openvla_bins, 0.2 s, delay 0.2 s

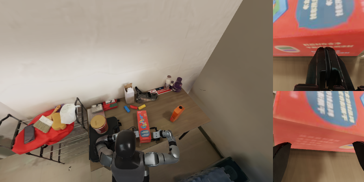R 132 399 1016, -78 24 57, -9 -96 27, 82. L 21 409 1005, 75 22 62, 12 88 -46, 0. Camera 1082, 1 -66 -75

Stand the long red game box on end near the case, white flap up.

120 114 107 106 122 133 255 118 114 108 128 138 129 0
